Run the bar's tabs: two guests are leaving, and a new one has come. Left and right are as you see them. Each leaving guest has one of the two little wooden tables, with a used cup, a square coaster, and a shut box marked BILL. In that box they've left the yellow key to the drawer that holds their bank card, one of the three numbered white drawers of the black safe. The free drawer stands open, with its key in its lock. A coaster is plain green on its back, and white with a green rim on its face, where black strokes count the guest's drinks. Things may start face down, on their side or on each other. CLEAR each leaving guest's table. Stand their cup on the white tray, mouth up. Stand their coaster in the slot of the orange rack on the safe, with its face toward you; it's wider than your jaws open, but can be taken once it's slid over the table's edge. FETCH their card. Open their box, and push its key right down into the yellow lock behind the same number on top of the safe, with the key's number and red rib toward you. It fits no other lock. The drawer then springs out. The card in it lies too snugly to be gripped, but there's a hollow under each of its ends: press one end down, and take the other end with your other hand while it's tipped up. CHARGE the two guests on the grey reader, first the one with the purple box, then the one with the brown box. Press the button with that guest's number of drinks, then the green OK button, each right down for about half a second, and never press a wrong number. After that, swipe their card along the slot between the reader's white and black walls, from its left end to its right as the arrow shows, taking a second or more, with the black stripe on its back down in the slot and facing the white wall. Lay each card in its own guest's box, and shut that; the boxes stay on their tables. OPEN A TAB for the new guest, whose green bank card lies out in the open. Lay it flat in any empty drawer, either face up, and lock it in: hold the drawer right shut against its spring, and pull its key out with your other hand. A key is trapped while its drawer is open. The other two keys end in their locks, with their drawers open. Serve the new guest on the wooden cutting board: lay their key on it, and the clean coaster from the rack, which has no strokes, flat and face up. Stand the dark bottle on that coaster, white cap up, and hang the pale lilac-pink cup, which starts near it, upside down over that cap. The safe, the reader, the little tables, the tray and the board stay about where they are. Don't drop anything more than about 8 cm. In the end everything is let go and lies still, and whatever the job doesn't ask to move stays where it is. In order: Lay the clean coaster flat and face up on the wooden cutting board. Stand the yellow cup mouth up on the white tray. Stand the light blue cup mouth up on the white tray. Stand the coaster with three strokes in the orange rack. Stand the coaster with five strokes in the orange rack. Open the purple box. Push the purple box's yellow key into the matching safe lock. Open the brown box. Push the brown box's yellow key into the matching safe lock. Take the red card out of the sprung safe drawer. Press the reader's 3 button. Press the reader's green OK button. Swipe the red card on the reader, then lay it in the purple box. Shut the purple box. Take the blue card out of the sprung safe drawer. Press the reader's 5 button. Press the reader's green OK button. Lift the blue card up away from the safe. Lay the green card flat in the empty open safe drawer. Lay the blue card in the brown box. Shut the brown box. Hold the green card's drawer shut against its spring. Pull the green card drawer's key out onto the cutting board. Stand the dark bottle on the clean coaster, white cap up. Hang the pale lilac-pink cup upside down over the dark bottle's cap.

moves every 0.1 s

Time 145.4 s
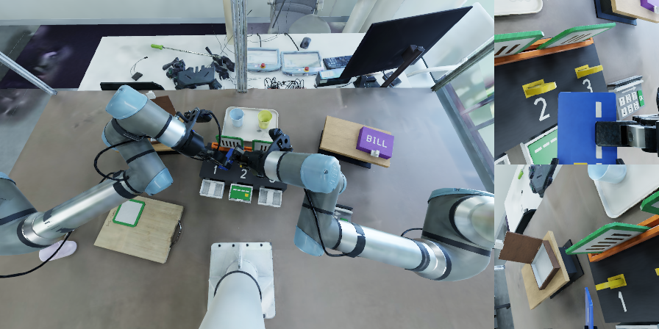C569 R487629304434564539555577467003 L483631298561577482567437461053

L500499500500500500460
L500499500500500500460
R500500501500500500524
R500500501500500500524
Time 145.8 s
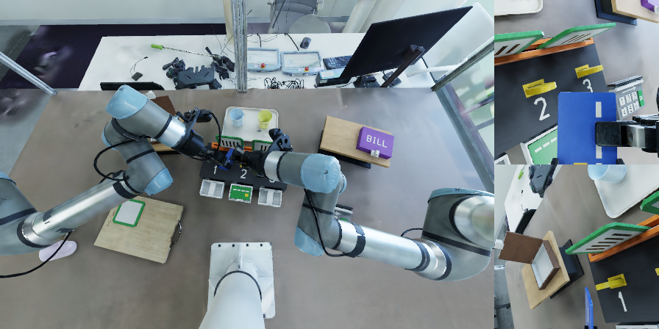C569 R487629304434564539555577467003 L483631298561577482567437461053

R500500501500500500524
R500500501500500500524
R511488493500499500512 L498497501
R523477485 L496495502
